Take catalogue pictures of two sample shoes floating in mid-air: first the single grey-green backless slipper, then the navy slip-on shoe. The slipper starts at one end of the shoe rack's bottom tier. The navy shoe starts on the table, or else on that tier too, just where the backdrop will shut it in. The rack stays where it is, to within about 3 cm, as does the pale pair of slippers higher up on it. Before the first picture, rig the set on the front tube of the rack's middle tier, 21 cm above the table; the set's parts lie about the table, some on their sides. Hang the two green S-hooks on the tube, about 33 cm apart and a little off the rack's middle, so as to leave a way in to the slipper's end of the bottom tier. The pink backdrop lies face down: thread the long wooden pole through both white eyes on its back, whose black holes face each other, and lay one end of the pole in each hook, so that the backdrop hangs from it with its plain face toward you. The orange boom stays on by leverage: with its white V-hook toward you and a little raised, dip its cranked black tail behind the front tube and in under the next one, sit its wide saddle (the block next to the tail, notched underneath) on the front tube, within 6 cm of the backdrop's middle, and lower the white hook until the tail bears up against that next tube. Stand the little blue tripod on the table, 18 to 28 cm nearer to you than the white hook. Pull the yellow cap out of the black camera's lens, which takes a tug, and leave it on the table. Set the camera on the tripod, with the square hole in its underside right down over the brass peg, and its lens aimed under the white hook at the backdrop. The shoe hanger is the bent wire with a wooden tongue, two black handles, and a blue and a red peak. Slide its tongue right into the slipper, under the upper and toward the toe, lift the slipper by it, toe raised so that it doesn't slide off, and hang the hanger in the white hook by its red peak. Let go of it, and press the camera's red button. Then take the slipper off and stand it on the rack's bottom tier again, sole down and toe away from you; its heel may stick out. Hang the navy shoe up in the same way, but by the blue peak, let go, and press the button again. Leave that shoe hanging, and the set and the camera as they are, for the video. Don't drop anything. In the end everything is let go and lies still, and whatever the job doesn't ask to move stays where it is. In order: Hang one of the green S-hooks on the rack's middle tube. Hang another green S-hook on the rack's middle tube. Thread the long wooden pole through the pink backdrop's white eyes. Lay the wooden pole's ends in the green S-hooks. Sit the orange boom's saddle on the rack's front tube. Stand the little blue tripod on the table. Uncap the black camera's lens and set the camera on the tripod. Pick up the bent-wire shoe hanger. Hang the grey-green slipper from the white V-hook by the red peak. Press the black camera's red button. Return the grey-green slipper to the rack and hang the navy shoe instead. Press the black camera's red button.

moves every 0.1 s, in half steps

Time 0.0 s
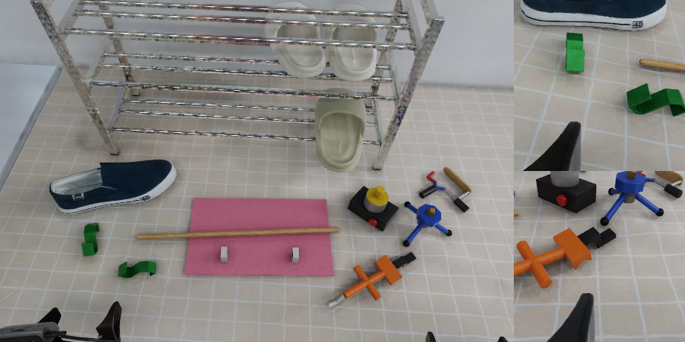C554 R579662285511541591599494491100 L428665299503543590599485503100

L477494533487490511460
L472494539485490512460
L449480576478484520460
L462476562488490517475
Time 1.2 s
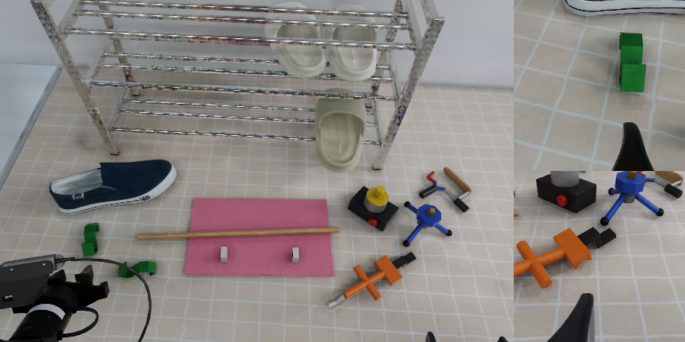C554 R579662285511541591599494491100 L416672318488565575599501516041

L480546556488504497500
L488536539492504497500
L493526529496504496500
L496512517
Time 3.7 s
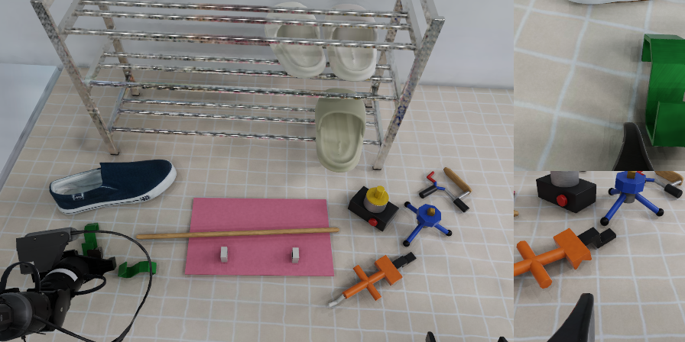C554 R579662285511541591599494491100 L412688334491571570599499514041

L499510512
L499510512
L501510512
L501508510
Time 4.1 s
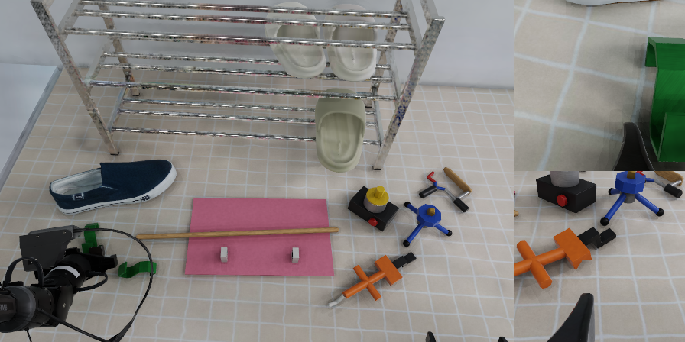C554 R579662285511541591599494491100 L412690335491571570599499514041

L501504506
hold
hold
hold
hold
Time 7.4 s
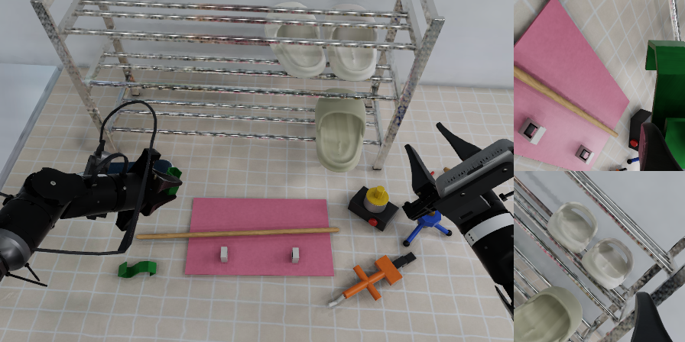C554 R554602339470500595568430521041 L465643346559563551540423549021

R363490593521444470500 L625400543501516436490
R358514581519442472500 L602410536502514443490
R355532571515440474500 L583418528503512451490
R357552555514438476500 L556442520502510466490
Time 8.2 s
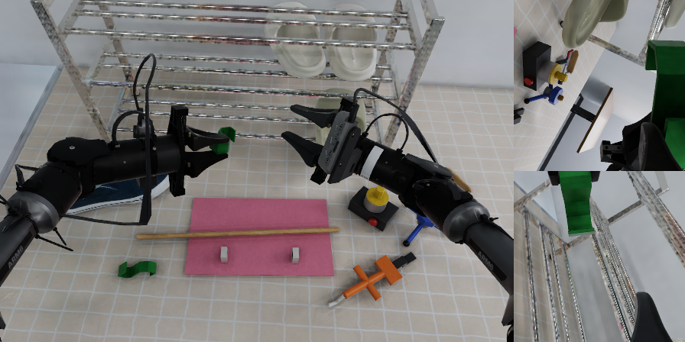C554 R510620359418505557524413542041 L486625353583534545512411545021

R423572494503458488500 L501500506
R447552491501470492500 L499502506
R463536492502478496500 L499502506
R479518494502486498500 L499502506
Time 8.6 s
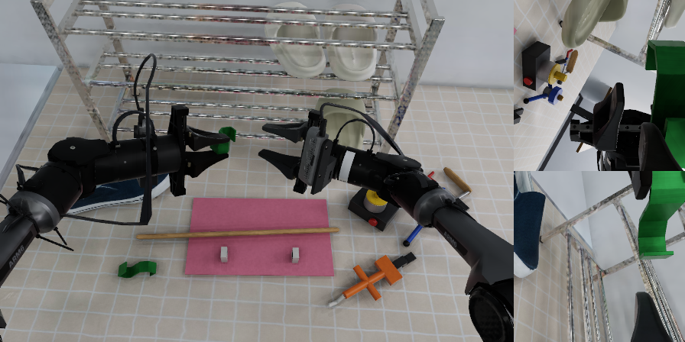C554 R501630359410509543513412545041 L486625353583534545512411545021

R490504497502492500500 L499500506
R496498498 L498500504
R498496500
hold
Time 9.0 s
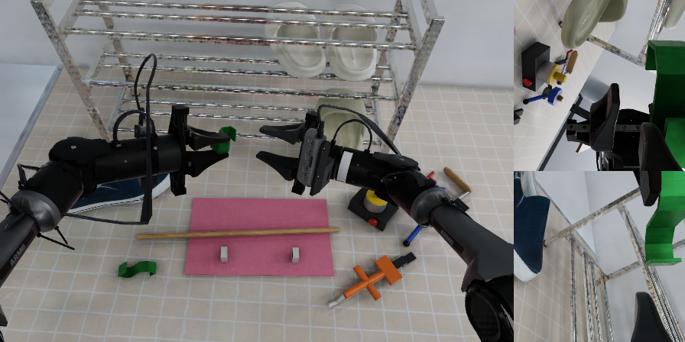C554 R501630358409508541512412545041 L486625353583534545512411545021

hold
hold
hold
hold
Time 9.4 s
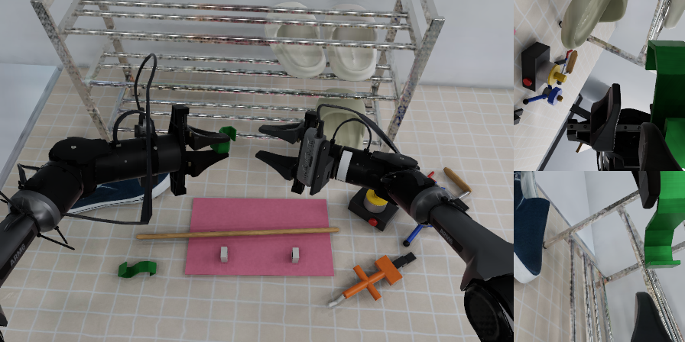C554 R500630358409508540512411545041 L486625353583534545512411544021

hold
R490500505
R479500508
R462500518500496500500
R452500523
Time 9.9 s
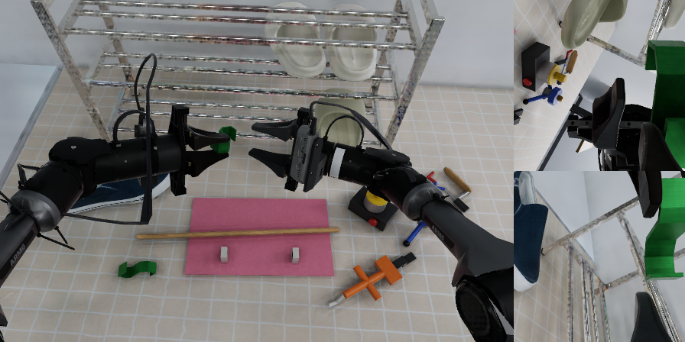C554 R496629360408507538512411545041 L486625353583534545512411544021

R464502522
R468506519
R472506519500502498500
R480504516
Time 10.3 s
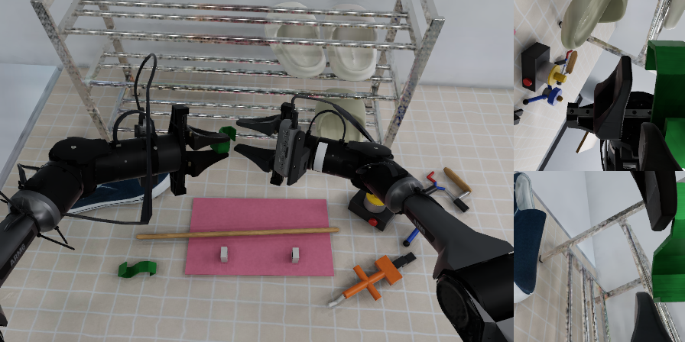C554 R491630362407507537511411545041 L486625353583534545512411544021

R481504514
R483504514
R483504514
R485504512
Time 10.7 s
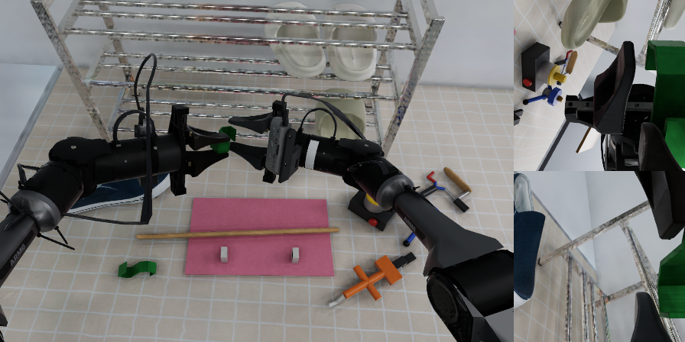C554 R487630363407507536511411545041 L486625353583534545512411544021

R487504511
R487502513
R489502513
R493502511
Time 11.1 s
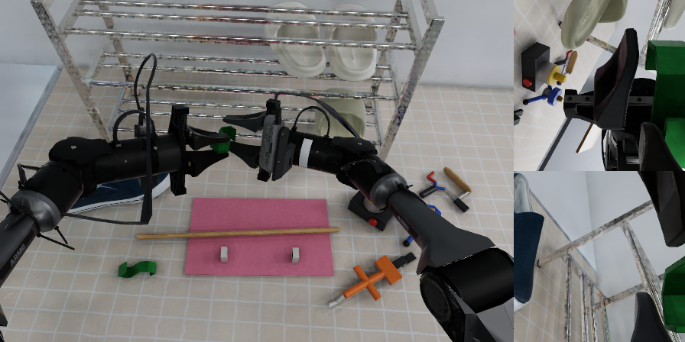C554 R485630364407507536511411545041 L486625353583534545512411544021

R497504508
R501504506
R501502506
R501502506
R501502506
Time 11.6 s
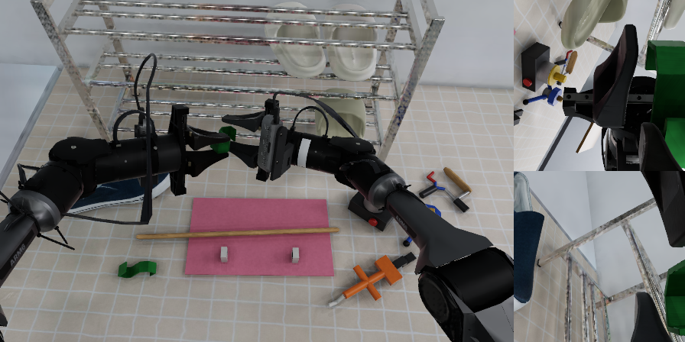C554 R484630365407508537511411545041 L486625353583534545512411544021

R503502506
hold
hold
hold
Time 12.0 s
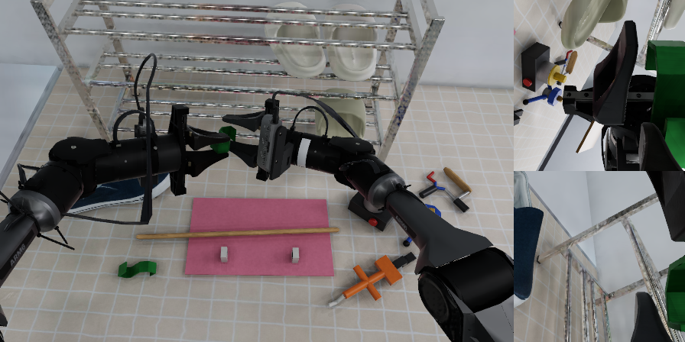C554 R485631365408508538511411545041 L486625353583534545512411544021

R500498500500500500460
R500498500500500500460
R500500500500500500475
R500498500500500502480
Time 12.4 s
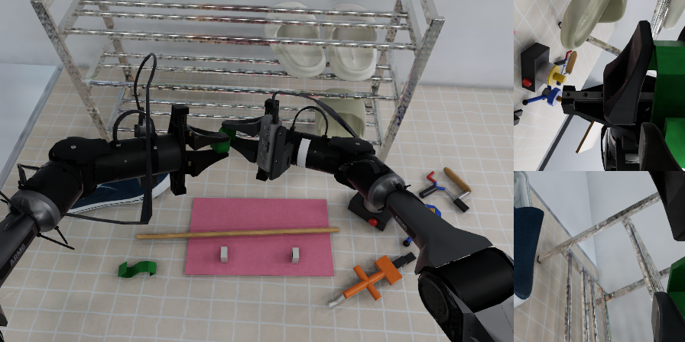C554 R485631365408508538510411545022 L486625353583534545512411544021

R500498500500500502480
R500498500500500500480
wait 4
L500500500498502500520
L500500500498502500520
L502500500500502500516
hold
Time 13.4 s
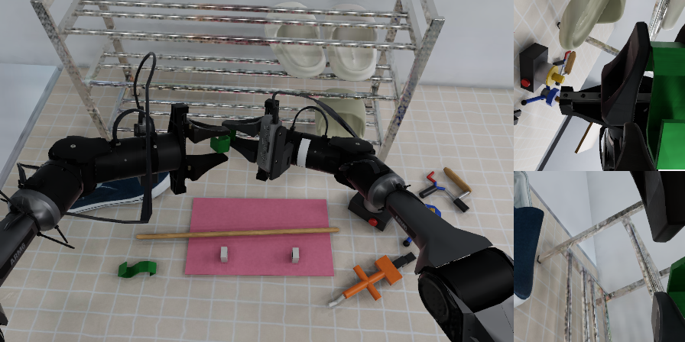C554 R485631365408508538510411545022 L486625354583533545512411544040

hold
hold
hold
hold
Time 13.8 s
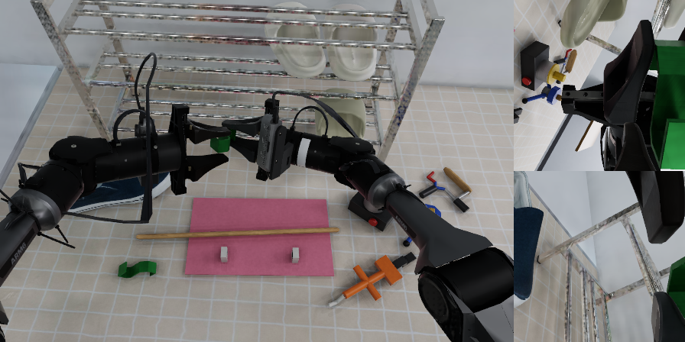C554 R485631365408508538511411545022 L486625353583534544512411545040

hold
R503498506494506501490 L487494493
R505496512488512501490 L474490487
R515488525474528505490 L453492473505502508500
R523478532463542508490 L437494458510506515500
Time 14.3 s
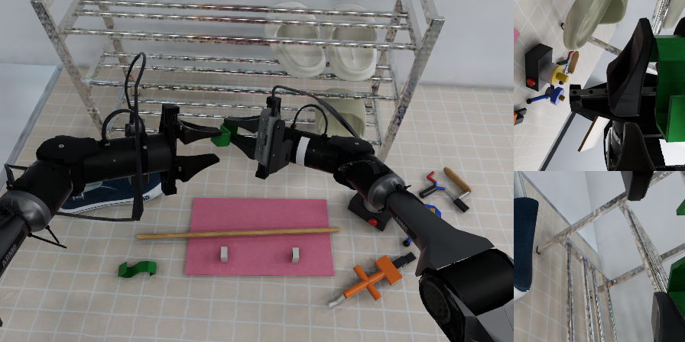C554 R486631368412512545515416551022 L481624352583535544514411543040

R542470538451558515490 L443528454522520536500
R554466541444568524490 L455560454534532553500
R569468545445574532490 L465584457541544564500
R575474547448576538490 L470592459545550568500
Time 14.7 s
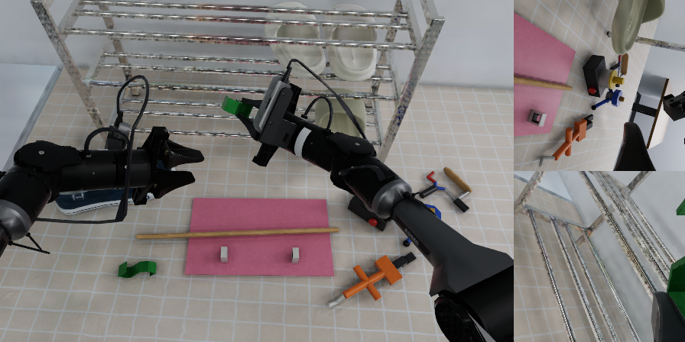C554 R494625375432519571546435561022 L473633346578550538545413522040

R577488548452576541490 L468592461545554566500
R578500550454578545490 L464594461543558566500
R572518553459578546490 L462592462539562562500
R568530555463578550490 L460590462536564561500
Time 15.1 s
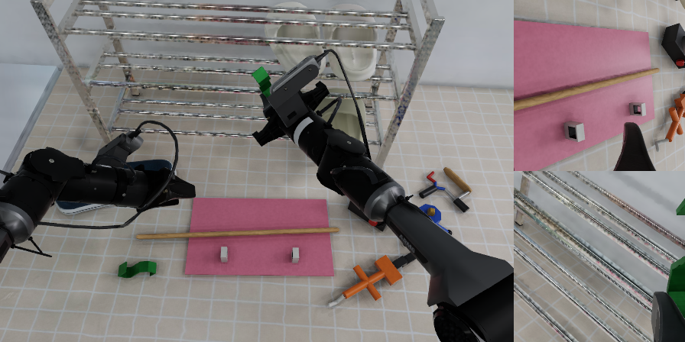C554 R504624382460526588579461547022 L468645341569566530572432487040

R559552548465576548490 L458586460532568559500
R556572540466576544490 L455584458530572557500
R547572523470566537490 L452578461528576555500
R537566510473556533490 L448576461526578554500
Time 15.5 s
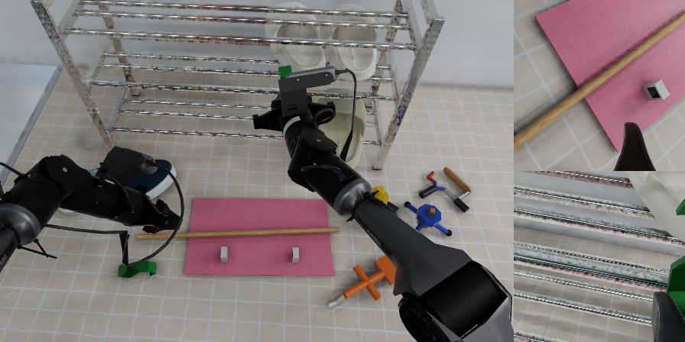C554 R513633389492536593599490513022 L460657335554582519576463446040

R526548503482540522490 L446570461521580550500
R518534500488528515490 L444568460519582548500
R510520499493514507490 L444562462515582545500
R504510498496506502490 L444556462512582543500
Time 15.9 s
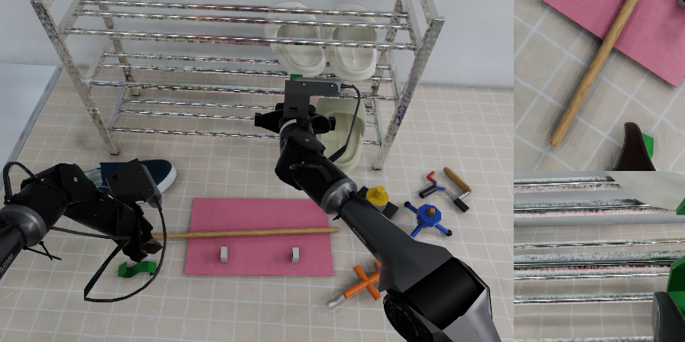C554 R517639389506544590600501493022 L449668329534594509544492411040

R500504500 L451546469508570535500
L459538472505560530500
L470530479502544520500
R498504500 L480522484499532514500
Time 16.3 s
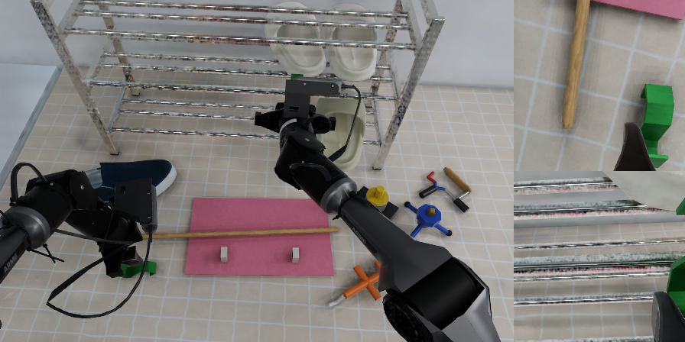C554 R517639389506544590600502492022 L443673326521598503514500401040

R498504500 L491516489499518508500
R500504500 L497512490498508504500
R500502500 L501510492
L501510492
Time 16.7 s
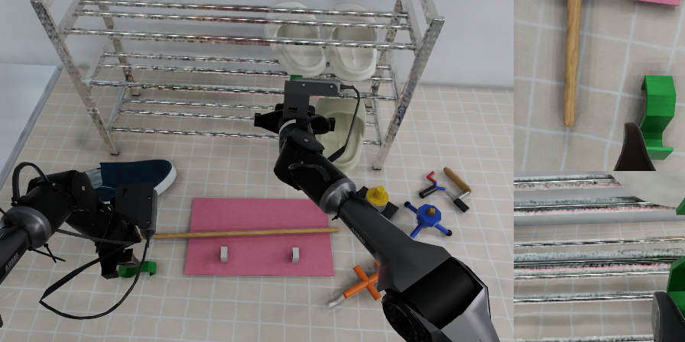C554 R516640389506544590600501493022 L441673326519598503508501400040

L501510492
L501510492
L501508494
L502504498
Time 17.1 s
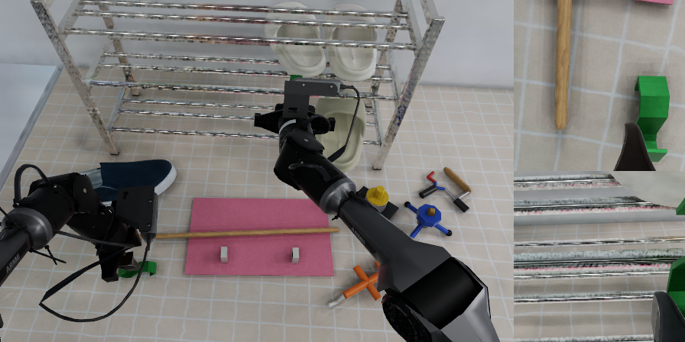C554 R516640389506544590600501493022 L442674324519598501508500400040

hold
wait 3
R501510506 L502510500
R501522514 L502520498
R500534520500498502490 L504534498
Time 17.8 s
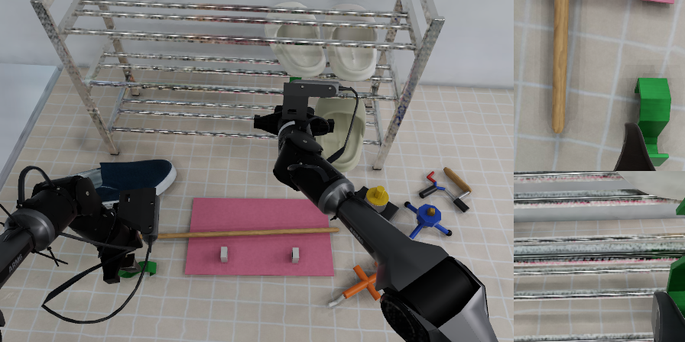C554 R516641389506545589600501493022 L442676324519598501508500400040

R499536526 L506544499
R501528526 L508542499
R502522524 L508538501
R502514522 L510532503
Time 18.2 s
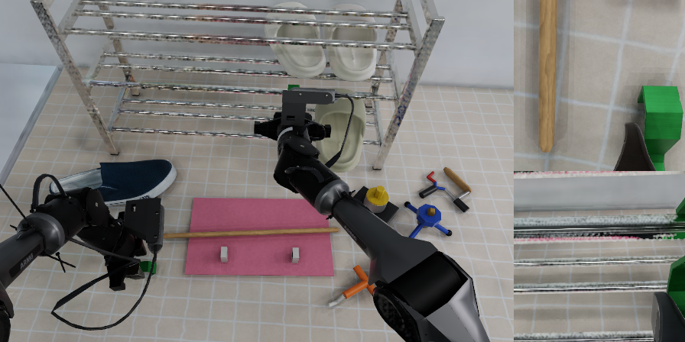C554 R516649392506546589600500493022 L442684323518598501507499400040

R500508520 L510528503
R499504514 L508518503
R501500512 L508514501
R501500512 L508514501
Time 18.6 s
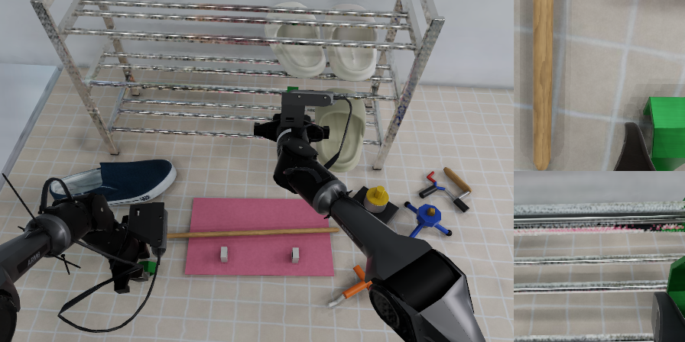C554 R516652394506546589600501493022 L443687324518598501507500400040

R501500512 L508516501
R501498510 L506512501
R501500510 L506510501
R501502510 L506512501
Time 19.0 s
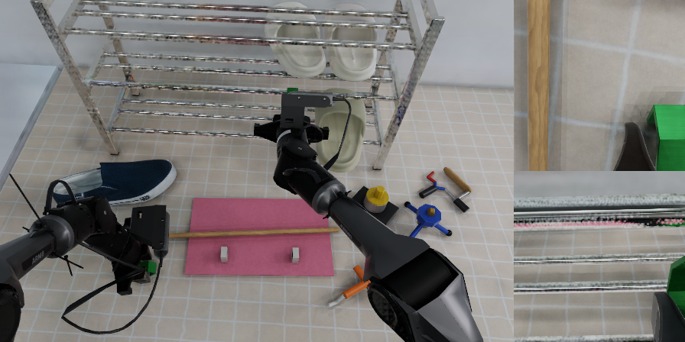C554 R516653395505545589600501494022 L443690324518598501507500400040

R503500508 L506508501
R503500508 L506504501
R503500506 L506500501
R503500506 L506500501
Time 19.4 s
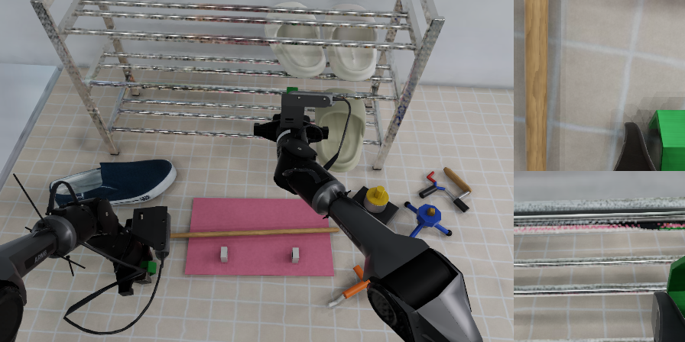C554 R516653395505545589600501494022 L443691324518598501507500400040

R503500506 L504500502
R505500506 L504498502
R502500504
R502500504
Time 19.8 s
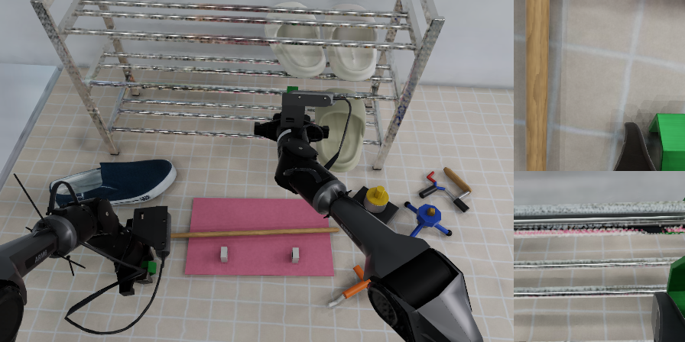C554 R516652395505544590600502494022 L444691324518598501508500400040

hold
hold
hold
hold
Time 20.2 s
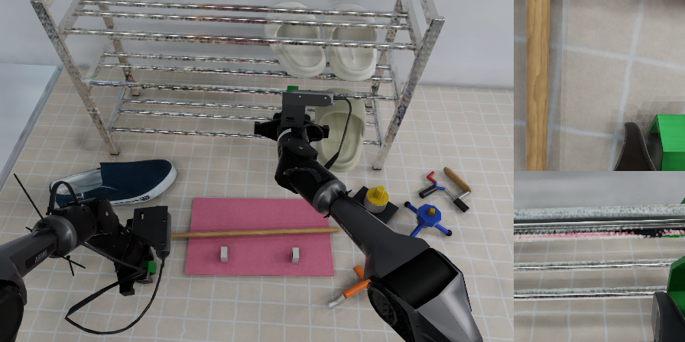C554 R516652396505544590600502494022 L444691324519598501508500400040

R502502500498500500526 L500500500502502498460
R502502500498500500526 L500500500502502498460
R502502500498500500520 L498500500500500500475
R496498498 L498500498500498500480
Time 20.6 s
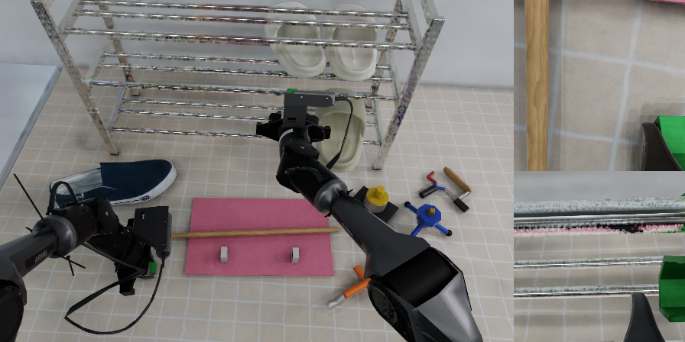C554 R517654396505545589600502493046 L445691324519598501506500400021

R494494497 L498500498500498500480
R494494497 L498500500500500500480
R496496496
R498496498
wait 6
R499494490 L500486498
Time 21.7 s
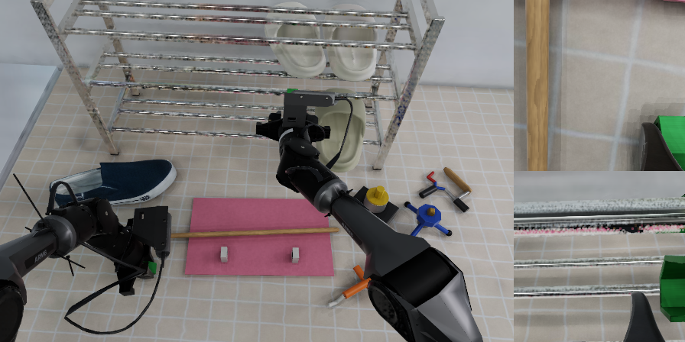C554 R517653396505545589600502494046 L444691324519598501507500400021

R498490480 L500470498
R497482454500498498500 L516444502491486495490
R497474434 L535422504483474490490
R497472410502488484500 L561418510470454483490
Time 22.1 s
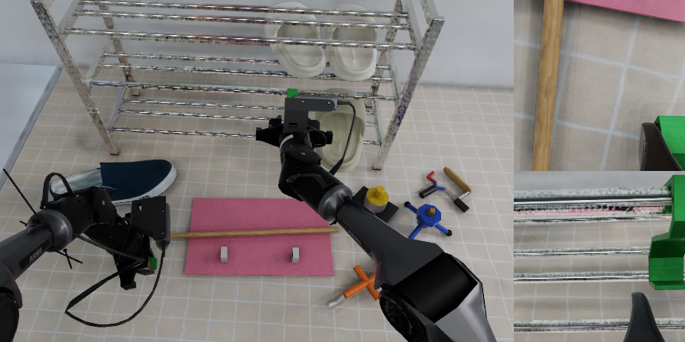C554 R517650388504546589600501495046 L447684324523597497516493402021

R497470394503480474500 L585424507459440476490
R497472376504470457500 L601432508453430471490
R494474366503462449500 L605442505447426469490
R493474356502456443500 L605444505445424470490
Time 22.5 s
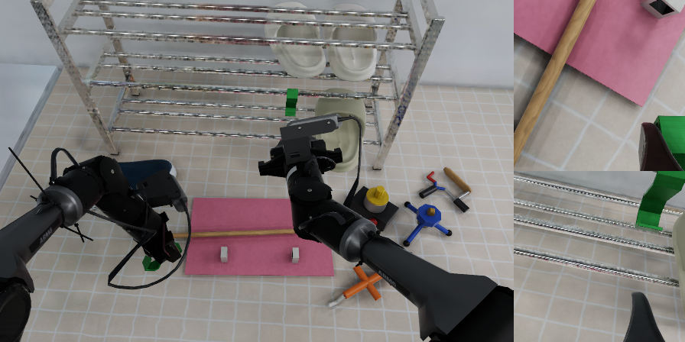C554 R517645370500545590598483508046 L460674326537592488545470416021

R493474350502454439500 L607442507444426468490
R495476350502452439500 L607440509446426467490
R497476352502454439500 L609440509446426467490
R502480359502458441500 L608438511446426467490
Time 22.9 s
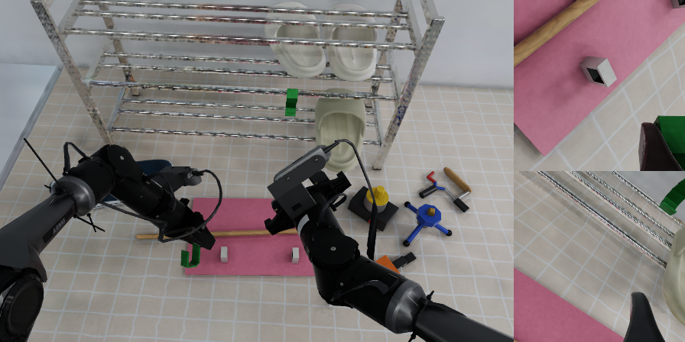C554 R515639345488545589582453534046 L476666327559579483567441455021

R506484365500462444500 L608438513448426467490
R509488372498466446500 L608438517448426467490
R510490378499468448500 L606440517448426467490
R509494396499472454500 L602438514451426469490
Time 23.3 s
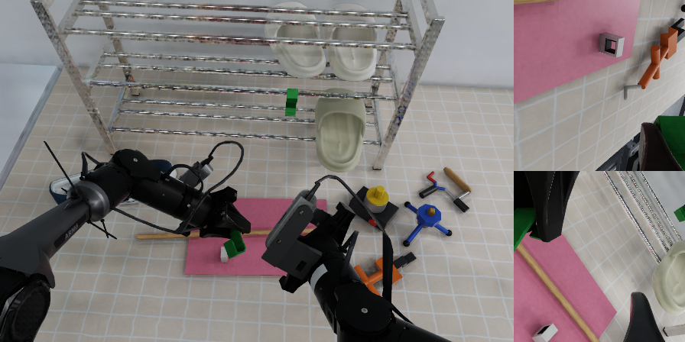C554 R514633323481548586555433550046 L493658330577564491564423505021

R511496410498476460500 L600436514453428469490
R510502437499484470500 L586440513459438472490
R509504455498490478500 L574446513465446475490
R510508477499496486500 L551458509476462482490
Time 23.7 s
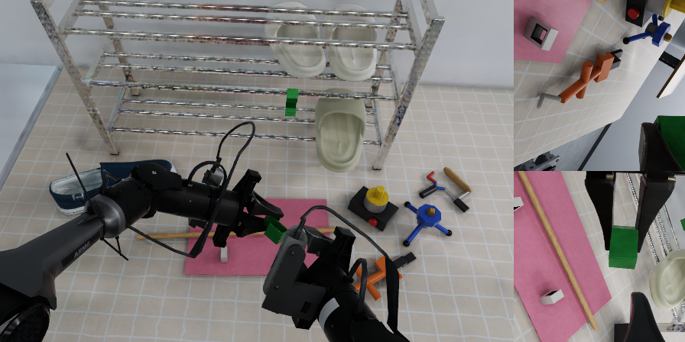C554 R515631310479551583535424555046 L509650332585551509542423548021

R509510489499500492500 L535466504485474488490
R508512497 L520476502493486491490
R508512499 L512482499497494494490
R506510499 L508484497
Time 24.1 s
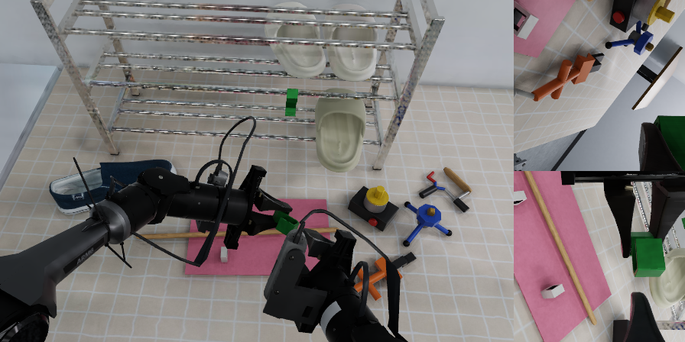C554 R515631309479552583533424556046 L511649333586549514534424556021

R506508499 L506484495
R504506500 L506484495
R502504502 L506484495
L506486497
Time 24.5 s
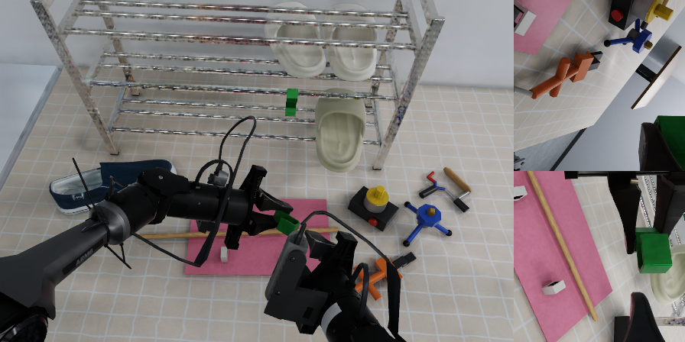C554 R516632309480552583534424556046 L512648333586549514534424556021

L504490500
L502492500
L500494502
L500496502
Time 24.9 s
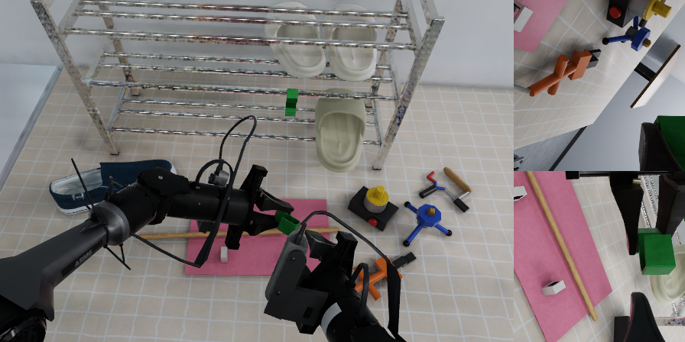C554 R516632309480552583534424555046 L512647332586548514534424555021

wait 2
R497508508500500500494
R496512519500500500494
R492520535
R486524544
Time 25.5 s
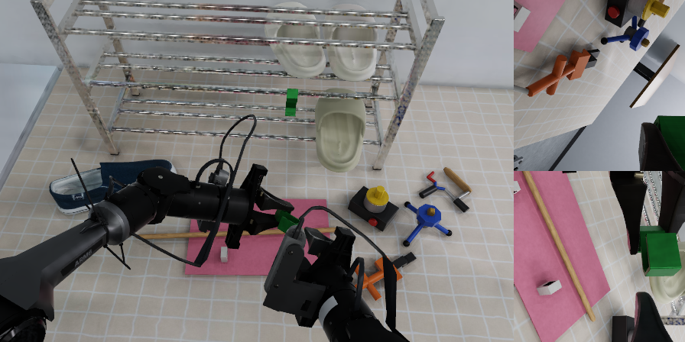C554 R516634312482552584533423555041 L512647333587548514534424555021

R485520534
R485516530
R487510528500500502500
R488508523
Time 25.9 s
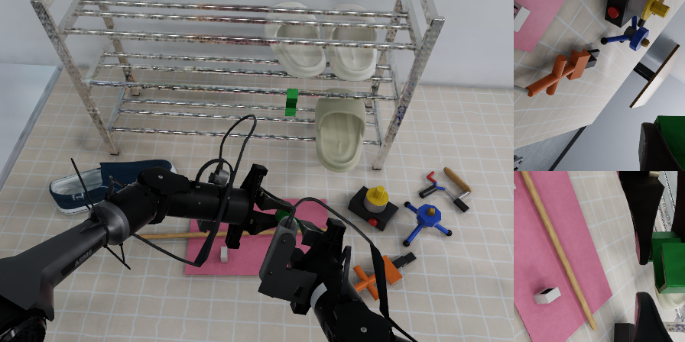C554 R515638317483553583533423555041 L512647333587548514534424555021

R488504521
R488500519
R488500521
R488498517
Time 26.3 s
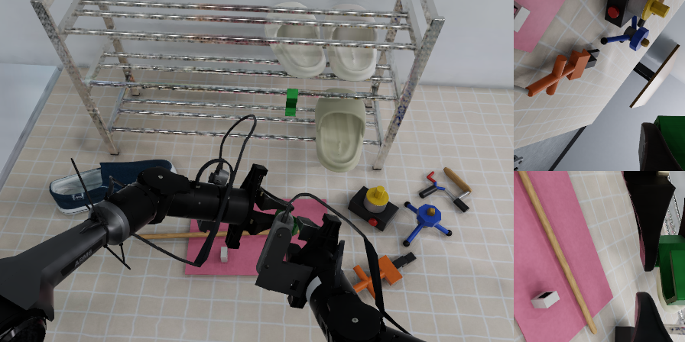C554 R514640320484553583533423555041 L512647333587548514534424555021

R488498517
R488498517
R490498517
R491496511
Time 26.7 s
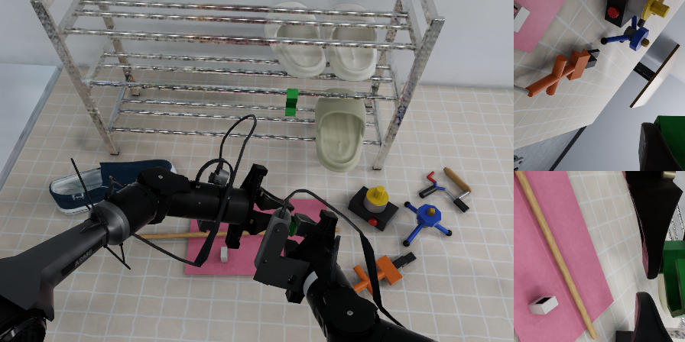C554 R514641322484553583533423555041 L512647333587548514534424555021

R491492507
R492492505
R492492505
R492492505
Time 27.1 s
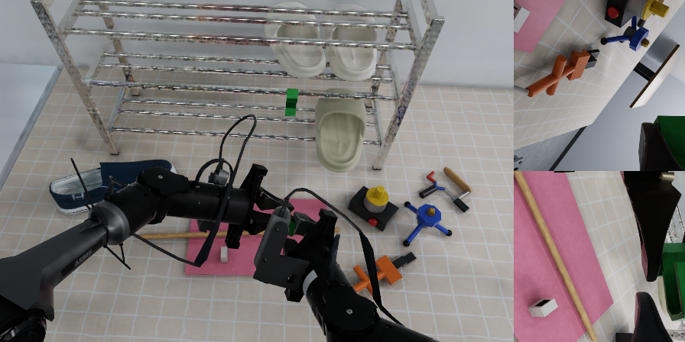C554 R513641322483553583533423555041 L512647333587548514534424555021

R494494505
R496496502
hold
hold
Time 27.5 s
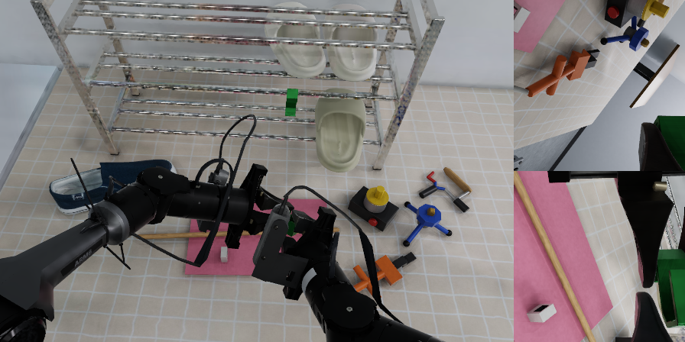C554 R513640323482552583534424555041 L512647333587548514534424555021

R500500500500500500460
R500500500500500500460
R500500500500500500475
R500500500500500500480
